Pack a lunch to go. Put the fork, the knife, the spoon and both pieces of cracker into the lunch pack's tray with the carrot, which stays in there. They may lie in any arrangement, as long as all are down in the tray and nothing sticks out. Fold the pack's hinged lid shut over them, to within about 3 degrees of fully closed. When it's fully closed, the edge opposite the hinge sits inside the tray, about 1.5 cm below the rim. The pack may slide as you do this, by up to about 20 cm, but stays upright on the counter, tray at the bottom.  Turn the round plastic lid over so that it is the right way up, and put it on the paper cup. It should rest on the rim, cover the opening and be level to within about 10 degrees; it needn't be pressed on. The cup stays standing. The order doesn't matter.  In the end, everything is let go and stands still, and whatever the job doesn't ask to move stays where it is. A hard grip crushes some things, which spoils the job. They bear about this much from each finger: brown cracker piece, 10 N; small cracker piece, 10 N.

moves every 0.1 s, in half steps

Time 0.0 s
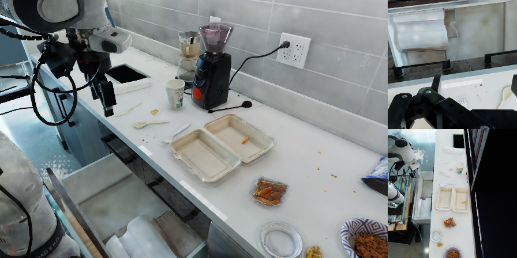C536 R439590394494600507443491582089e372516293

R499510529500498500460
R496522556500494498460
R495530582498492498460
R493526572498494500461
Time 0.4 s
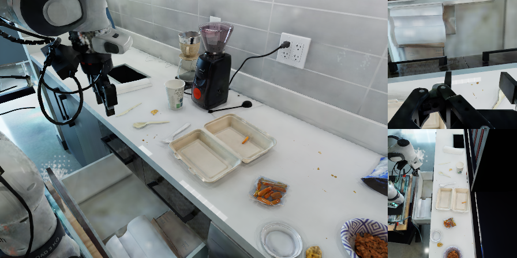C536 R439593400496600507441492580059e374513296

R493524581496494503471
R494522589498494502481
R493524601498494500491
R493518583
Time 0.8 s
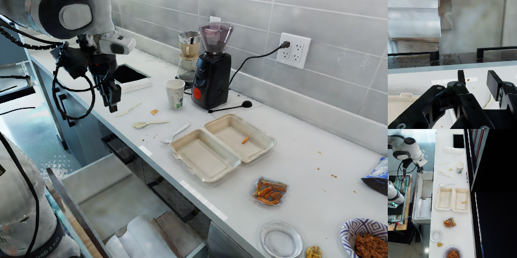C536 R438597410497600506437493577035e381507305

R492520585498496502500
R493522591498496502500
R491526601500494502500
R491520583
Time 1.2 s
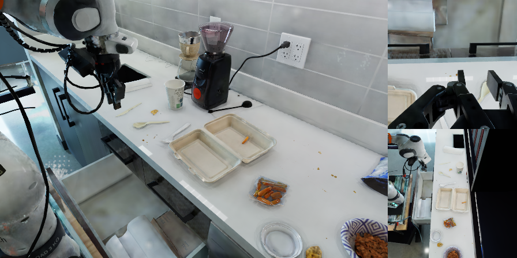C536 R438601421497600505434494575035e387502314

R492522585498496502500
R495522591498496502500
R495526601498494500500
R499520580
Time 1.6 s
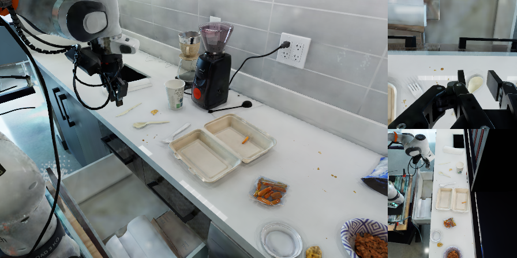C536 R436605432496600505431494572035e394499324

R501524583498496498500
R504524587497496496500
R504526599497494496500
R503520579
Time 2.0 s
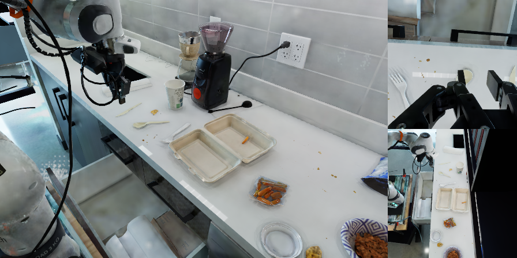C536 R435609443497600504428495570035e401498335

R504524585498496498500
R506526588498496498500
R506528599497494496500
R505522580
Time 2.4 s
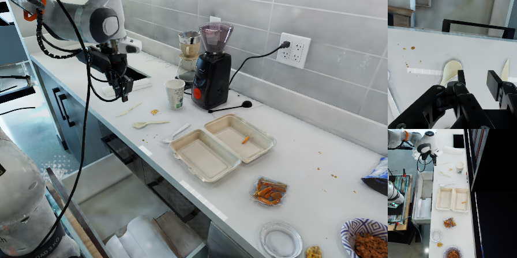C536 R435613453498600502425497567035e409499345

R506524584500496498500
R505526591500496498500
R505528601500494498500
R501522583
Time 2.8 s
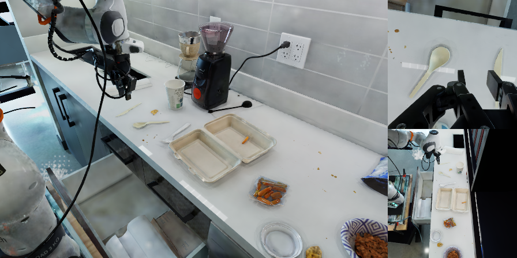C536 R435617464499600502423498564035e416502355

R500524587500496500500
R499526592498496498500
R498526596498494498500
R497522582
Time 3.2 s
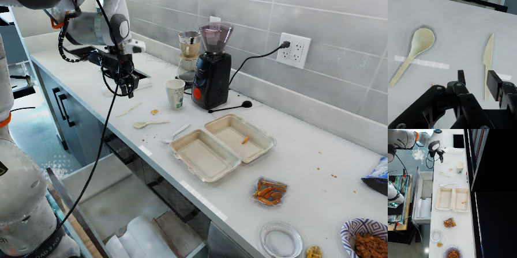C536 R434621475499600502420498561035e422507364

R499520571496498499500
R503516560496498499500
R504510554
R505508546495498497500
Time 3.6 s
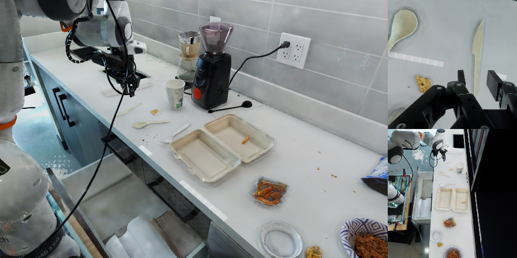C536 R433624484498600502419497558035e426512372

R507506539495500497500
R508504531495500495500
R509502527
R509502525
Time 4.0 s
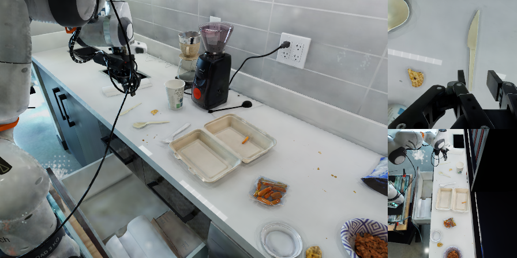C536 R433626488499600502418498557035e428515376

R508502523
R508502523497500496500
R509500517
R508498511
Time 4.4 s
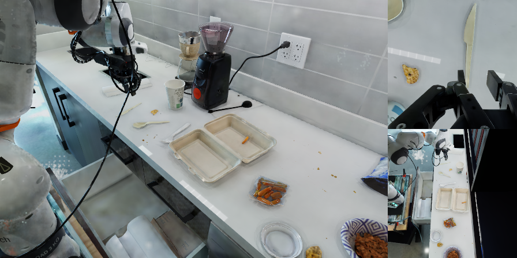C536 R433627491499600502418498557035e428517378

R509494506
R509494502495502497500
R508492500495502497500
R508494500495502497500
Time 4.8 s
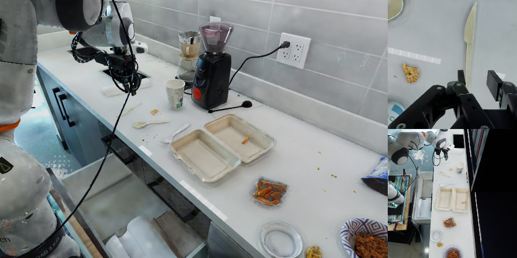C536 R433627491499600501418498557035e429517379

R507494503
R504498501
hold
hold
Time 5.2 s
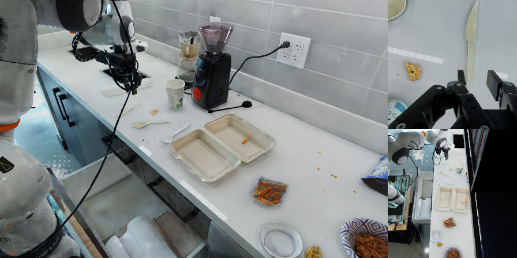C536 R434626491500600500418500557035e428518379

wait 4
R490522488
R477546476
R474552472
R479560477504500497500
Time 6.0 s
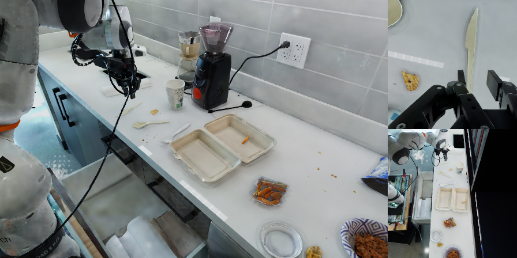C536 R432631489500600498418501558035e428518380

R489558486
R496554491
R499548494
R499540496
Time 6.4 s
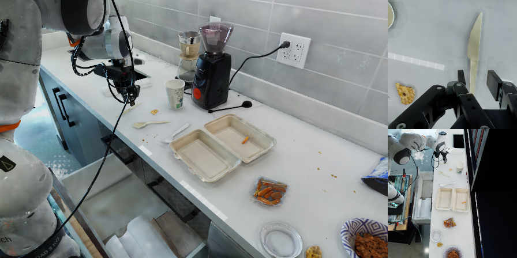C536 R431639488501600498418502558035e429520382

R498534498
R498528498
R498522498
R498520498
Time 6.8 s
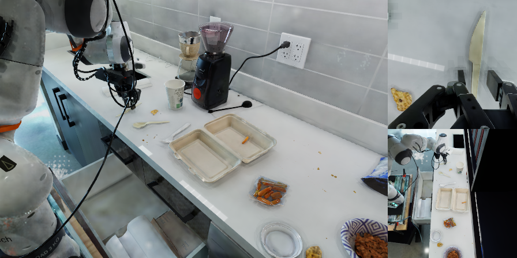C536 R431643488501600498418502558035e429521383

R497520496
R497522496
R495518497
R495512497
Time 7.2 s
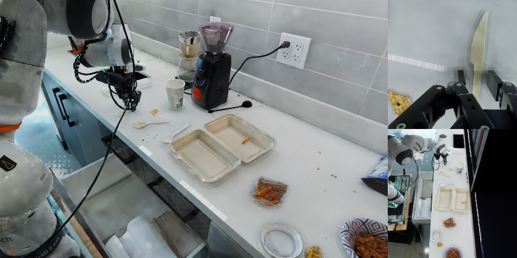C536 R431645488501600498418502558035e430522384

R495508497
R497508496
R497508496
R497508494
